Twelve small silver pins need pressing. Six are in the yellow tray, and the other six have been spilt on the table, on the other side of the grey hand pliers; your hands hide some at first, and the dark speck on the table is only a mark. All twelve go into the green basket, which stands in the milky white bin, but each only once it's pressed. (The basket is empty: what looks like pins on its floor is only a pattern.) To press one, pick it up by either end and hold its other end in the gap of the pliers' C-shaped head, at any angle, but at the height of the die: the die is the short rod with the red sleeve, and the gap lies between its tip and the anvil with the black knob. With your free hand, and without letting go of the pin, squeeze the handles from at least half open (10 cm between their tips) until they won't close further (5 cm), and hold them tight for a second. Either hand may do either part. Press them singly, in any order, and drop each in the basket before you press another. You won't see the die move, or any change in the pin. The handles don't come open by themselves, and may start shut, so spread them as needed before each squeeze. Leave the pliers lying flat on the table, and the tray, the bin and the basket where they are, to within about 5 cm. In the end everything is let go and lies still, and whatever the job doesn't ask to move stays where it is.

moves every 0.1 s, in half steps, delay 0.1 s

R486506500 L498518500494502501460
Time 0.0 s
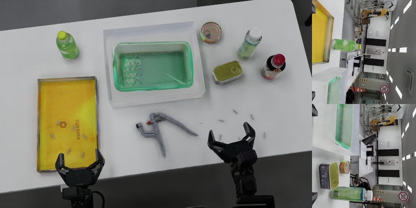C575 R556811322477512597597502523107e569770191 L440811303489498599599491511107e448769180

R471510502 L496534499488504502460
R459514505494494497500e529502510 L496530499475506503460e442486480
R455514504491488495500e551500511 L498518500467508504460e418474465
R451510504489482491500 L506504497467514508460
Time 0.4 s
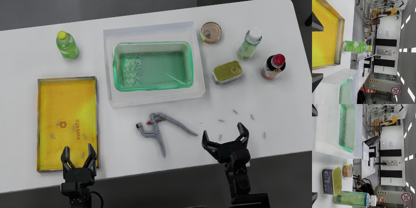C575 R550814322476515596597501525107e571770193 L438817304490511599599493511061e443767178

R451510504489482493500 L505506495465512506471
R455508506489484493500e544500522 L501506494465510506486
R457510507489486493500e553498527 L499504496467510506495e438478498
R451508504489482491500 L498504498467510506500e440482510
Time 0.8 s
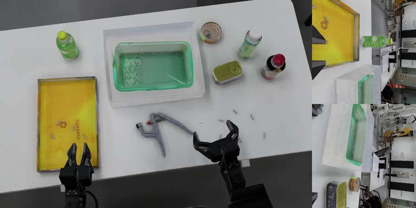C575 R542818323466526591594499535107e579770196 L439820303497537593600499504027e431763174

R451510504489482493500 L500504500467512506500
R453508506491484493500 L499500506467510506500
R455508506489486493500e527500538 L495498509469510506500
R455508506489484493500e531500542 L497496510469510506500
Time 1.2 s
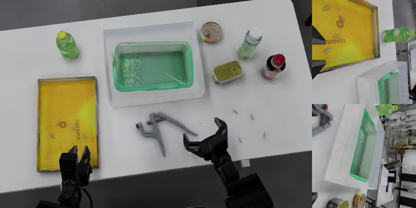C575 R532821323458536583589498545107e583771201 L439824301502561579600502496026e422761178

R455508506491482491500 L495498509469510506500
R453510506489484493500 L496494514471510504500
R453508506489484493500 L492496515469510506500
R455506508491486493500 L494496515469510506500
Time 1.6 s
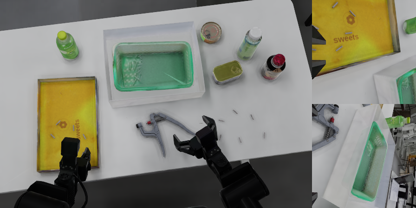C575 R523825323452546574583497556107e586771208 L440826299505579561599503488026e417763190

R455508508491486493500e504502547 L493496519471508506500
R455510506489484493500e506500551 L496498516469508506500
R459512507489484491500 L500498516469508504500
R459508507491486493500 L500496518471508502500
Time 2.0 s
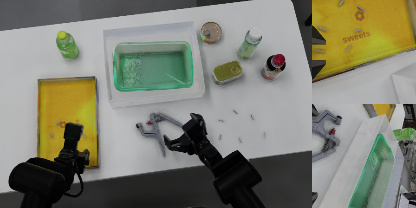C575 R515827324447555565576498564107e586772217 L438828299504592538598503481026e417765207

R463508505491488495500 L502498516475506503500e458466591
R471506506493490495500 L486500514481506508500
R477504507497492496500 L484502512485504506500
R481504504498494498500 L493502507490504503500
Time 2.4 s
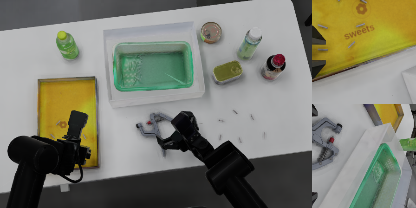C575 R508829325445561557571499570107e583772224 L439829300504598521597501476026e413761223

R484504502496496498500 L491504505492502503500
R484506502e503496525 L494504503492502503500
R483502504498496500500e505494525 L496504503490502503500e486478532
R488504502496494498500 L496504503490504503500e488478533
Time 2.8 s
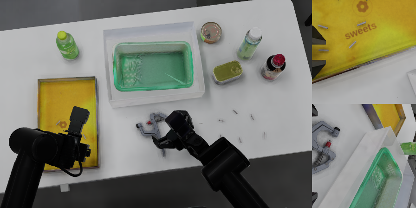C575 R505830325444563554569500572107e582772228 L439830300504599513597500474026e411758229

R492502503 L489500507496502503500
R494500501 L495498505
hold
Le494492503
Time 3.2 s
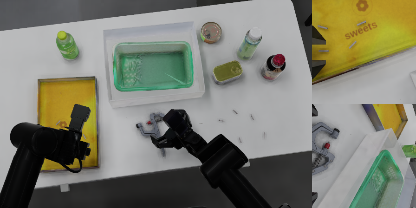C575 R503831325444564552568500573107e582771230 L439830300503599510596500473026e410756233

Le494492503
L494498501
hold
hold
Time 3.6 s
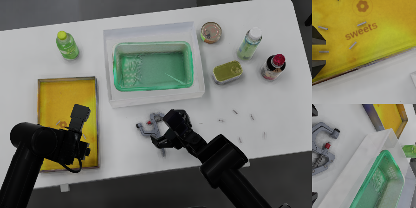C575 R503831325444564552568500574107e582771230 L438830301503599510596500473026e409755233

hold
hold
hold
hold
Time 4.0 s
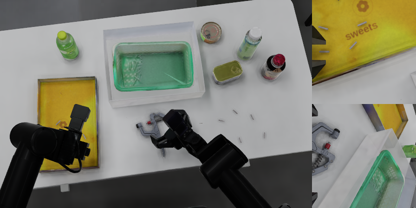C575 R503831325444564552568500574107e582771230 L438830300503599510596500473026e409755233

R502516502 L501516506500500500490
R504530502500502500500 L501530508500500500490
R504526499 L501522504498500500493
R502520498 L500518502e482478514
R502520500 L501518504e478476515
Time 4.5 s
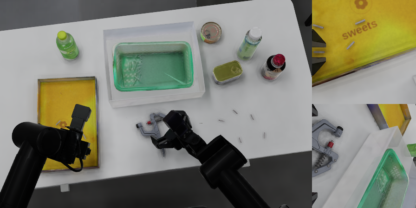C575 R504835326444564552568500573107e581771230 L439834302503599510596499473017e409754235

R502524500 L492518501
R500518500500502498500 L496514503
R500514500e507496511 L500514502
R500514500e510496513 L502514500e493488509
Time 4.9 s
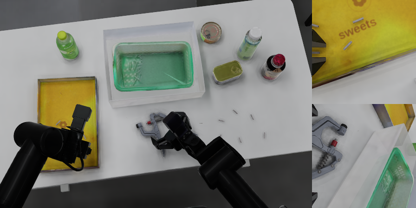C575 R504839325445564553569500572107e580772231 L438838302503599510596500473017e407751237

R506516503 L504514501e491486511
R504512501 L496510501
R502506500 L498504502
hold
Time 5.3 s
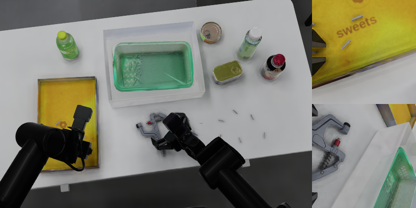C575 R504842326445565553569500572107e581771232 L438840302503600510596500473017e406750238

hold
hold
hold
R502500500500500500477
R502500500500500500477 L500502500
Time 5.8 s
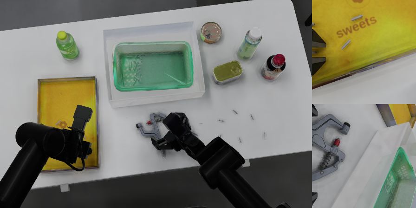C575 R504842326445565553569500572104e581771232 L438840302503599510596500473017e406750238

R502500498500500500482
R507502495500502500495 L500502500
R507502495
R507504495 L502502500e491488507
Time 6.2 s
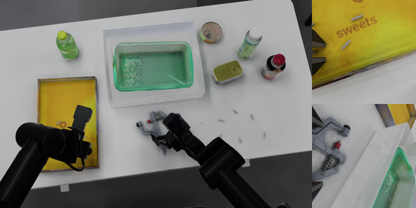C575 R504841325445564553569500572084e581771232 L438840302503600510596500473017e406750238

R504502497e511496505 Le491488507
R504502499e511496507 L492500501
R504502499 L496500501
hold
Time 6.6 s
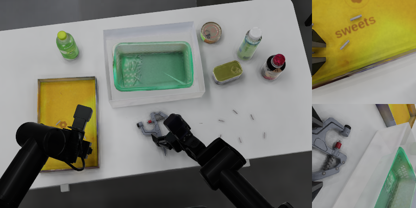C575 R504841325445564553569500572084e582771232 L438840303503599510596500473017e405749239

hold
hold
hold
hold
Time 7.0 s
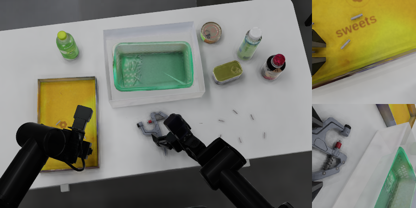C575 R505841325445564553570500572084e582771232 L438841302503600510596500473017e405748239

hold
hold
L500502500
L500504500
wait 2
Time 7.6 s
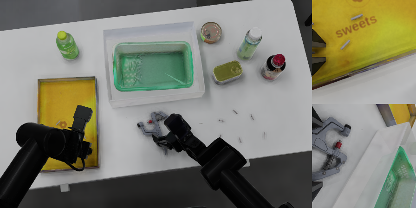C575 R505841325445564553570500572084e583771232 L438841302503600510596500473017e405748239

hold
hold
R500500498500500500523 L502502500
R500500498500500500523
R508496497500510500516
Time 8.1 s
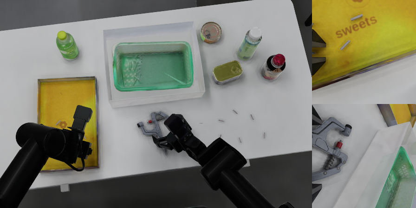C575 R505842325445565553570500572096e583771232 L438841302503600510596500473017e405748239

R515494494500520502500 L502502500
R513494490500522502500
R505496493500512502500
R503496494500510502500
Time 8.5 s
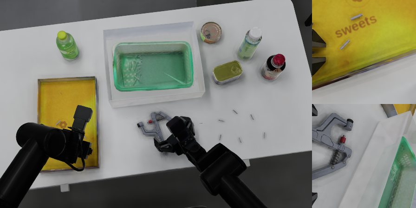C575 R508841324452565559577499563107e582772228 L438841303503599510596500473017e405748239

R510494497500516502500
R511494493500518502500e504502484 L500502498e494492503
R511494493500518502500e506500487 Le493490505
R506496497502508500500 L496502498
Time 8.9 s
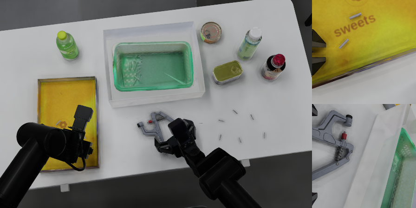C575 R510841323459565564584500554107e582772225 L439841303503599510596500473017e405748240

L496502498
L496502498
L498502498
hold
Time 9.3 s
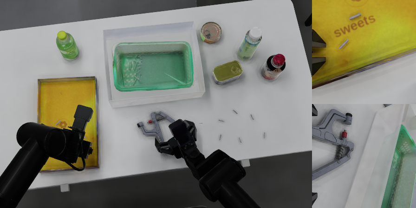C575 R511841322460564565585500552107e582772224 L439841303503599510596500473017e404747240

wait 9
L498504498
L498506498
L498506498
L498504498
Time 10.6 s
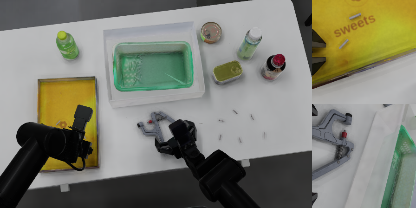C575 R511840322460564565585500552107e582772224 L439841303503599510596500473017e404747240

L498504498
L498504498
L498504498
L498504498
L498504498
L498504498
L498504498
L498504498
L498504498
L498504498
L498504498
L498502498500500500494
L498498498500500500494
L500498498500502500491
L502500496500502500493
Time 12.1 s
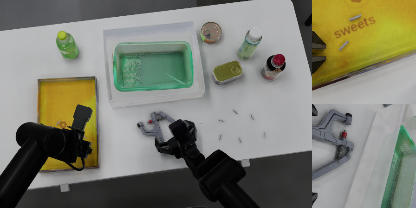C575 R511840322460564565585500552107e582772224 L438841303503599510596500473011e404747240

L510474497505502495494
L516450498507504489495
L526446505516506482500
L539454507521508475500
